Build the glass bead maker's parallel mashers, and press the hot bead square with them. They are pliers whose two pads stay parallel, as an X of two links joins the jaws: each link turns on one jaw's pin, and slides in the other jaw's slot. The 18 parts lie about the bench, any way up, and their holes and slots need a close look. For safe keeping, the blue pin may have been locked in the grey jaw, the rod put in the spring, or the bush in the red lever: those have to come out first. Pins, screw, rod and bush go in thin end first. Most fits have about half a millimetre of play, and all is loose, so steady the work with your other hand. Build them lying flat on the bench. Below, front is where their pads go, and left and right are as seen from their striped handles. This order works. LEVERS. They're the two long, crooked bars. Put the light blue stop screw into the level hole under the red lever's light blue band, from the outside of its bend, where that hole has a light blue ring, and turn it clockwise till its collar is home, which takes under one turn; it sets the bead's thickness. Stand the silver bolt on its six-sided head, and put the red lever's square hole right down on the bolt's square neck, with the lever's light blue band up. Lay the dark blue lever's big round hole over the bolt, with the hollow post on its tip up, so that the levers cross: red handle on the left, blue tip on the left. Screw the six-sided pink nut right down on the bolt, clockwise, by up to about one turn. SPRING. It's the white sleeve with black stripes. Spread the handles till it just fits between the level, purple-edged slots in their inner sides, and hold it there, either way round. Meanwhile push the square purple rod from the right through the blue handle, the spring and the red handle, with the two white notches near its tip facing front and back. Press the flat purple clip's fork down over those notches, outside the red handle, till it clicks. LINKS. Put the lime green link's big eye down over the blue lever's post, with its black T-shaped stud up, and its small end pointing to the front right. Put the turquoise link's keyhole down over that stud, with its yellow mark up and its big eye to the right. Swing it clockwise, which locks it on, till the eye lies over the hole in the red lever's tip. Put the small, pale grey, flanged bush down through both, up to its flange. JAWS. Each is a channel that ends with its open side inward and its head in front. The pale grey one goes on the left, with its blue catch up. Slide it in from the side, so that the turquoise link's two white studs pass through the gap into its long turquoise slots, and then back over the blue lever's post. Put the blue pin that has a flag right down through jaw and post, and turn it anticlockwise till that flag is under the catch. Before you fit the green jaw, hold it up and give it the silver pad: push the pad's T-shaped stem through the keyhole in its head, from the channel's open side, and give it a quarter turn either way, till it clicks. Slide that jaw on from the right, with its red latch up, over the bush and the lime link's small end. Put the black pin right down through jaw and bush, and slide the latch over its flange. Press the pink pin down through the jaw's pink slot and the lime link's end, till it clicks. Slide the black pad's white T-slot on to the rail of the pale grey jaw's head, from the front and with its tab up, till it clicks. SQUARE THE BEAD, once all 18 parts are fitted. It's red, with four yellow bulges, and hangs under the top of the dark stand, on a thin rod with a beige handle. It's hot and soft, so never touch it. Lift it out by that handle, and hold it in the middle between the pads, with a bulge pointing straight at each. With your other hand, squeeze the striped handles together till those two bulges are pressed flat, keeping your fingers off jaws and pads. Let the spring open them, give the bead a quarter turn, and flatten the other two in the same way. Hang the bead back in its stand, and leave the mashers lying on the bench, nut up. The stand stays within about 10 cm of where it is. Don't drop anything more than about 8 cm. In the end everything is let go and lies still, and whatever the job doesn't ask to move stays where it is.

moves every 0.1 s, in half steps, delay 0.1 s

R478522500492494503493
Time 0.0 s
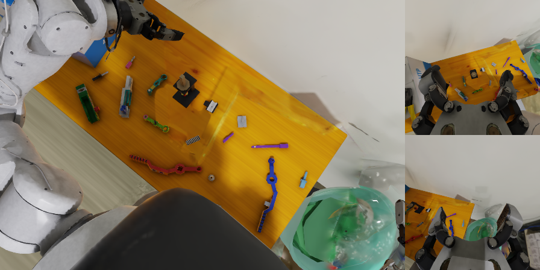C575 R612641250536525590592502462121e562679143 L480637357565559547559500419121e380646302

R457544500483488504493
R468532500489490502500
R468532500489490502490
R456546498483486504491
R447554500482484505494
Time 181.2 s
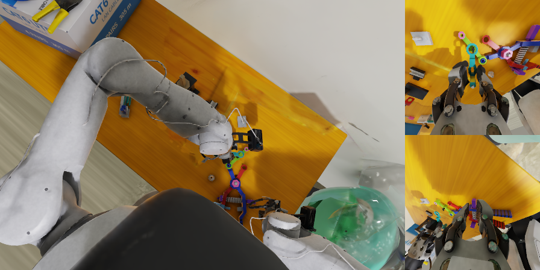C575 R553740249513596526486528405016e588623195 L524742294528596496502495400018e451627318

L519512499504504495490
L524514500504504495490
L523514499504504495490
L522510500502504496490e507518496
L517508501502504496490
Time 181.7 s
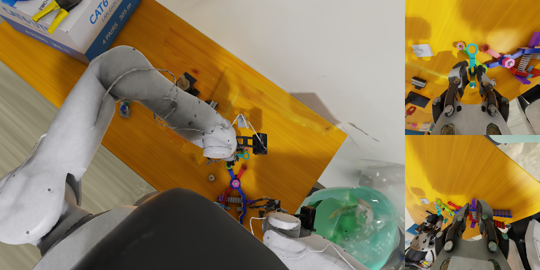C575 R553740249513596526486528405016e588623195 L528746294531595498498498400018e455631316

L519506499
L516504499502502496490
L518504498502504496490
L516504499
L513502501
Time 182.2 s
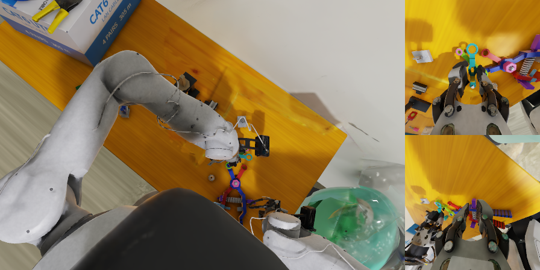C575 R553740249513596526486528405016e588623195 L531748293532595498495500400018e456634315

L508500502
L506498501
L506498501
L506496501
L506498501
L504498502
hold
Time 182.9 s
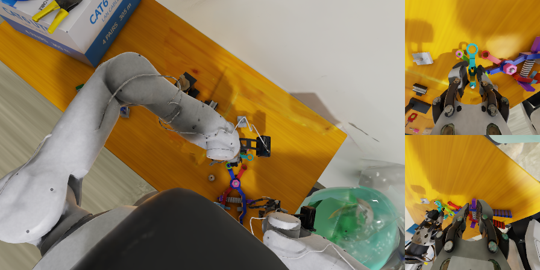C575 R553740249513596526486528405016e588623195 L532749293533594498495500400018e457634315

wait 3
L500508500502500499504
L502516499
L498516497
L496512498
L497512499
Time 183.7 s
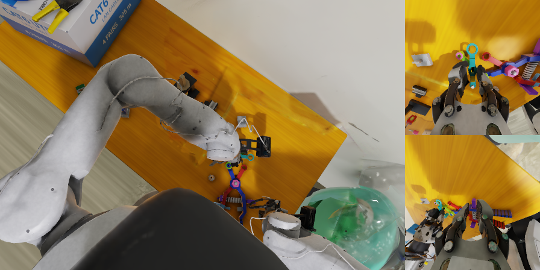C575 R553740249513596526486528405016e588623195 L533750294534594499495501400018e458635314

L496514498
L496516498
L497516499
L499516498
L499510498
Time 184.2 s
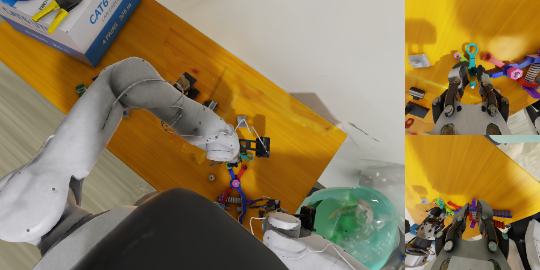C575 R553740249513596526486528405016e588623195 L533753294534594499495501400018e458637314

L496504498
L496502498
L497502499
L498502501
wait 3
L499502498500512500500
L499502498500522500500
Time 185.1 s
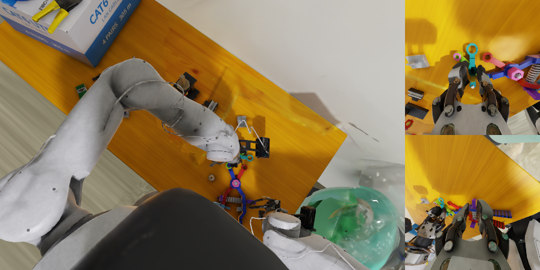C575 R553740249513596526486528405016e588623195 L533754293534594498493501400018e459638313

L498502501500526500500
L499502503501526502500
L498502504501524502500
L498502504503524501500
L498502504502524499500
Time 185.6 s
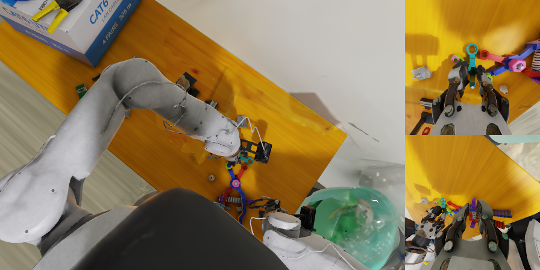C575 R553740249513596526486528405016e588623195 L533754293533594490470500405018e460636313

L497502502500524500500
L498502504501524502500
L498502504501526502500
L497502502503526501500e500504500
L497502502503524501500e500506500
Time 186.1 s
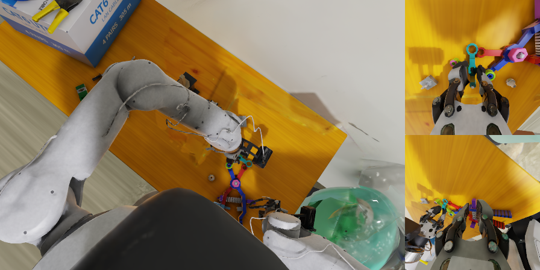C575 R553740249513596526486528405016e588623195 L533754293530594483448501414018e462634312

L498502501500522500500
L498502501500524500500
L498502501500524500500
L498502501501524502500
L498502501501526502500
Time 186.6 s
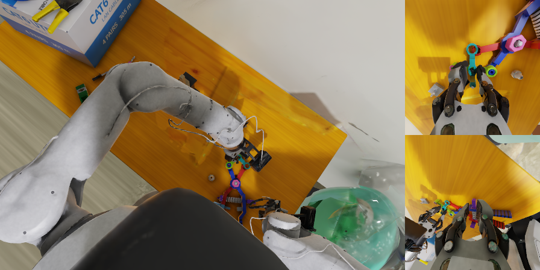C575 R553740249513596526486528405016e588623195 L533754293525594476430501428018e463635311

L497502502501526502500
L497502502500524500500
L499502503502524499500
L499502503503514501500
hold
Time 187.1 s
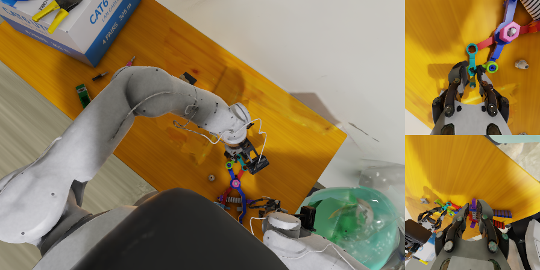C575 R553740249513596526486528405016e588623195 L532754292520594472416501445018e466635309

Le493506504
Le493506504
hold
hold
hold
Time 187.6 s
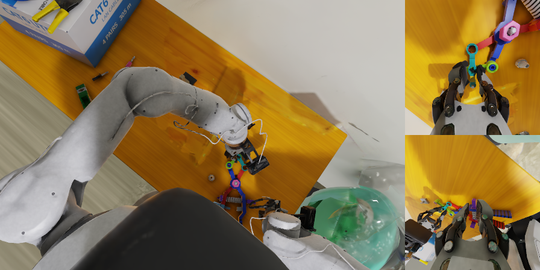C575 R553740249513596526486528405016e588623195 L532754293519594472416501446018e466636309

L497500502
L497500502
L497502502
L497502502
L497500502
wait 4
L497502499500500500514
L497500499500500500505
hold
L503498498
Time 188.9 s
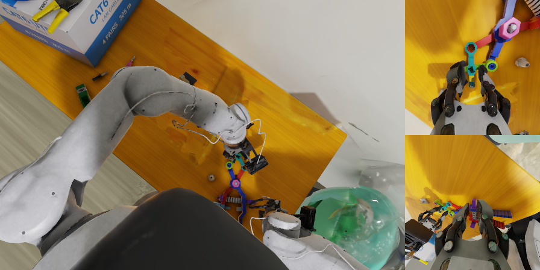C575 R553740249513596526486528405016e588623195 L531754293519594472416501446025e466636309

L504498499
L504498499
hold
L500496500500500500513
L500494500500500500513
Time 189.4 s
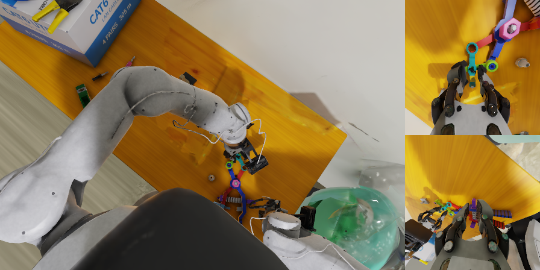C575 R553740249513596526486528405016e588623195 L532754293519594472416501446025e465635310

L488472501501498502509
L479452502505498504500
L466458485510496508506
L454472464515492512506
L443480451516492513500
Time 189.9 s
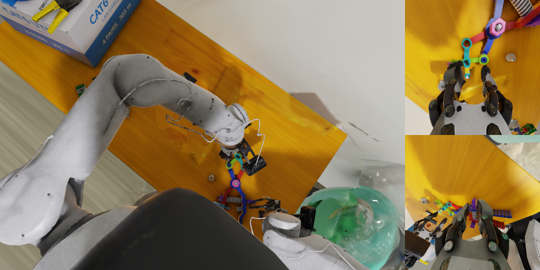C575 R553740249513596526486528405016e588623195 L526747291516596479418501443040e463628312

L443492451517494515505e497484502
L447504456514494514500e502500499
L457508457509494511500
L463508467509496511500
L478506478504498507500
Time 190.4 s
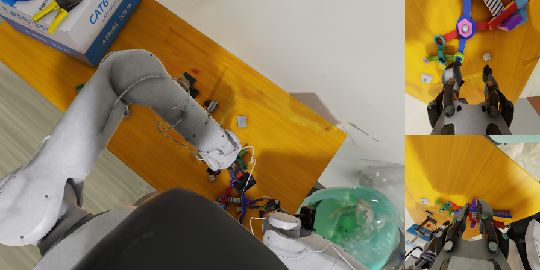C575 R553740249513596526486528405016e588623195 L514746282506600493422500437045e463625312

L484508484503498505500
L482512488505498504500
L480514485503498505500
L482512488503498505500
L486510490
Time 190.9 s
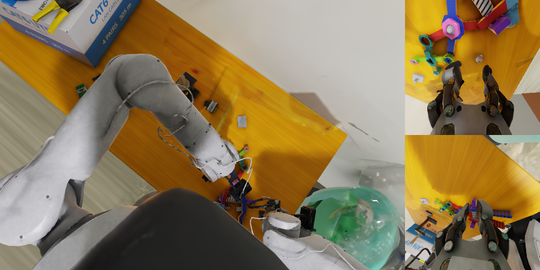C575 R553740249513596526486528405016e588623195 L510748278502600497424500435045e466626311

L486508490502500503500
L487508492505500504500
L488508489503498505500
L486508490
L492504496
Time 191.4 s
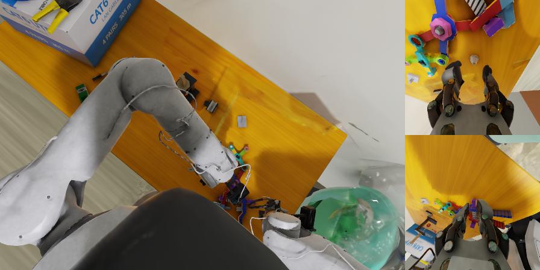C575 R553740249513596526486528405016e588623195 L507750276499600500424499435045e467627309

L496502498
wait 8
L498514501502502499494
L501526502502502499494
L500522500
L500518500500502500494
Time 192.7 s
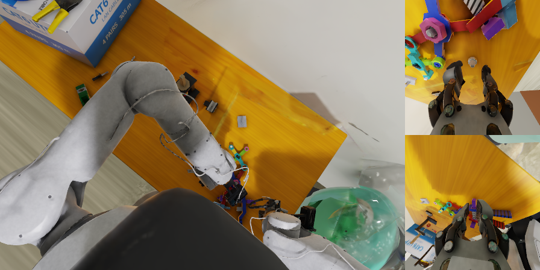C575 R553740249513596526486528405016e588623195 L507753276499600500424500435040e468630309

L500516500500502500495
L500516500
L502510499
L502510499
L502512499
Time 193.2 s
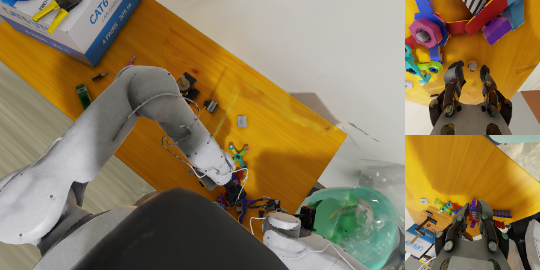C575 R553740249513596526486528405016e588623195 L507757276499600501424500435036e469632308

L500514500
L500512500
L500506500500500500475
L500502500500500500475
L500500500500500500485
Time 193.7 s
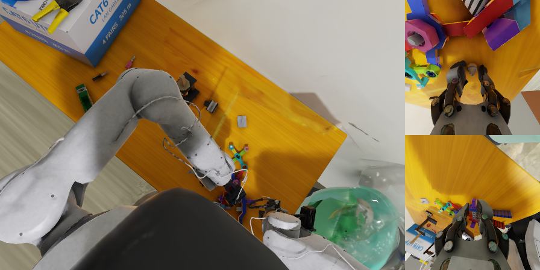C575 R553740249513596526486528405016e588623195 L506759276499600501424499435023e469634307

L503500501500500500490
L503500501500500500490
L500500500500500500490
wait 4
R494494506512490504506 L502472499498500497490
R489488512524480508506 L506444498494500494490
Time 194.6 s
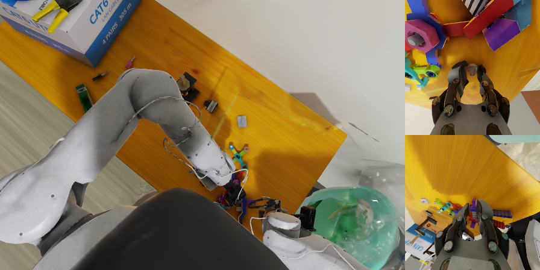C575 R552740249512595529488530405017e589623194 L506759275499600500424499435021e468633308

R490486507526478509506 L518442498485500481490
R490486507526478509500 L526456495478500471490
R490484507527478511500 L519468497476498471490
R490486507526478509500 L521470496474498472490e430502535
R493486507526480509505 L518472495474498472490e429508531
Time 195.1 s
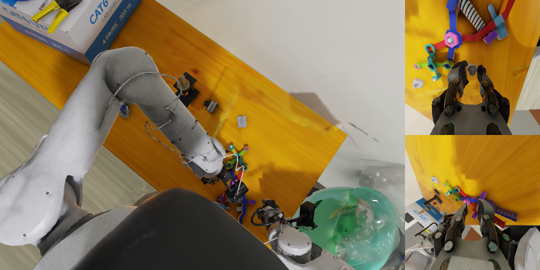C575 R549736253495585552504553415023e591622183 L511748274519597484424504435021e457627315

R491486508526478509505e505514453 L521472491474496472490
R494486509526478509506e504516456 L519472492474498472490
R492488510526480509500 L520472494476498471490
R493490507527478508500 L519474497476498471490
R490490507527478508500 L519474497474498472490
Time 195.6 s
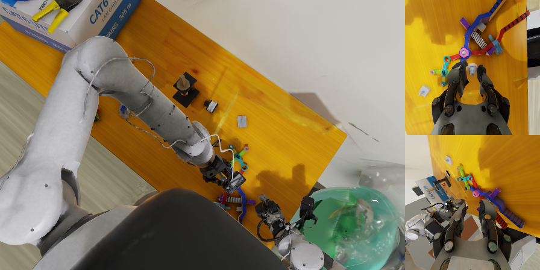C575 R545731257474568569515573434030e592625175 L517740271544581462426509433021e442630320

R492490506524478508505 L519474497474496472490
R490488507526476509505 L519474497476496471490e460538501
R492488510526478509505 L519476497476498471490e464542497
R491490511526478509500 L522476497474498472490
R488488511527476508500e498536508 L522474497474498472490
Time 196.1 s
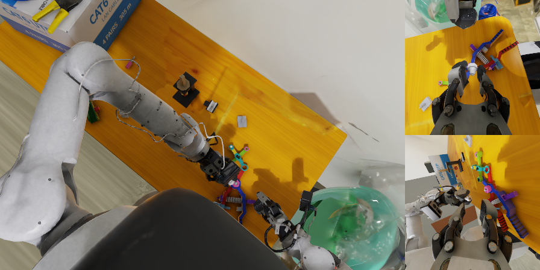C575 R542726259453546576519589458035e592630174 L523733269564555447430513430021e433638321

R489490512526476507500e497540507 L521476498474498472490
R491488511527478508500 L519476497476498471490
R489488512527478508500 L520476494476498471490
R488492511524478508500 L520478494478498474490
R489494509521482505500e492546503 L517484496481498479490
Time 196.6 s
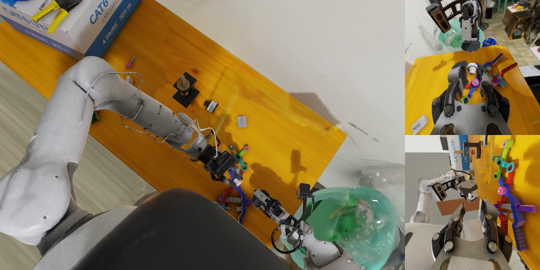C575 R538722262434522572518597486036e591639178 L529725268575522438435514425021e433648318

R493496507515486504500e492546488 L514486496484500484490
R499496506508494504500 L508494497492500491490
R499498506508496504500 L507494500494500492490e499522491
R496494505509492503500e493528493 L509490499492500488490
R494496506509492503500e492534488 L511488498489498488490
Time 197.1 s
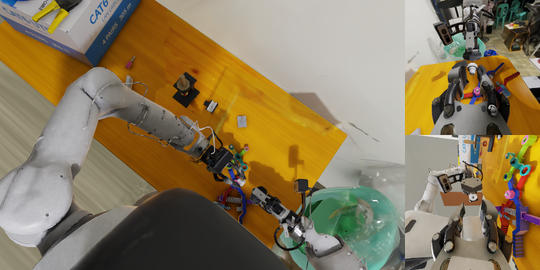C575 R537720263426511567515599499036e590647179 L531722267577506437437514424021e434655315

R499494506512494504500 L509490496491500489490
R496496505509492503500 L508490497491500489490
R494496506507494503500 L508492497493500493490
R498498504e494520487 L503496498
Re496516483 L503496501
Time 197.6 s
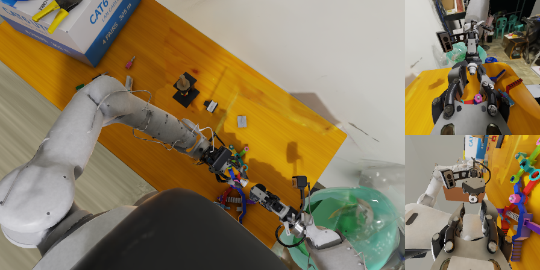C575 R536719264422504562512599508036e588652179 L533720266578495437438513422021e436660312

hold
hold
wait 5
R493500504498500497500
R487500509
R485494510498500497500
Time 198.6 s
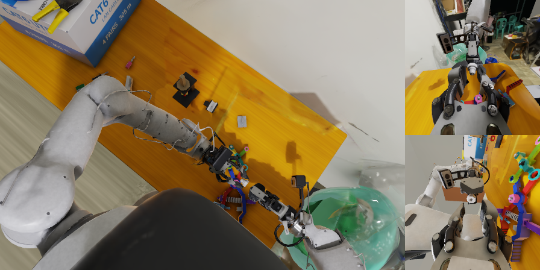C575 R535720265422506563513599507036e588653177 L533720266578495437438513422021e436660312

R488496508e497510481
R490496507499500498494e494518477
R493498507500502500494
R488498508
R488500508
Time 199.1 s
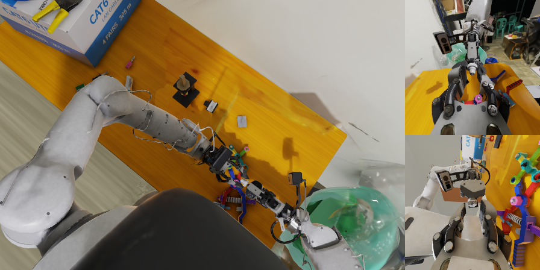C575 R533719267423508563515599505031e587655175 L533720266578495437438513422021e436660312

R491500504500498500478e495512496
R494498502500498500478e496510493
R500498500501500502487
R500500500500500500489
R500500500500500500489
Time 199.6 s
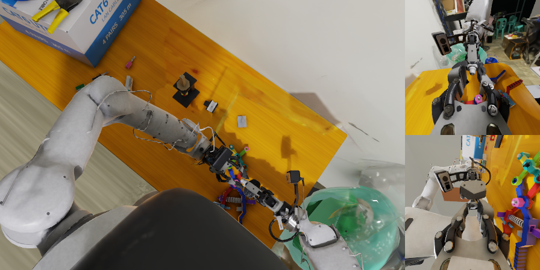C575 R531719268422508563515599506020e587657175 L533720266578495437438513422021e436660312

R500500500500500500489
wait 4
L500500500499500498514
L500500500499500498507
hold
hold
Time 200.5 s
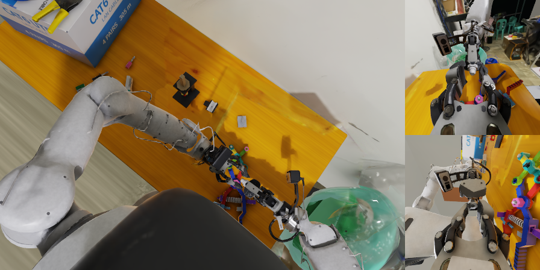C575 R531719268422508563515599506020e587657175 L533719267578494437438513422028e436660312

hold
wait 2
L488502508500500500505
L478502517500500500505
R501510504496494486490 L460508534497494507505
R502520511492490474490 L447512543496488512500
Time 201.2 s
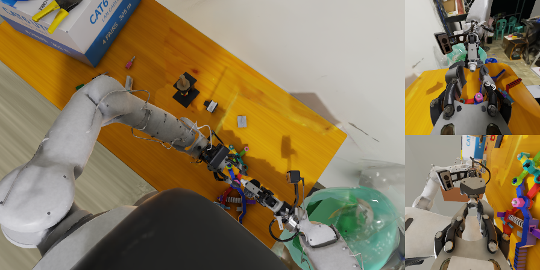C575 R531720268422510562517599505020e587656175 L531720269578494438439513422032e434659313

R502506513497492481490e500498500 L462508533497490509500
R499508513497492481490e501498502 L463508532492486513500
R501516512492490474490 L456510542489478519500
R502508511496492483490 L462510530493484514500
R499506513498490482490 L461508528491482516500e445488501
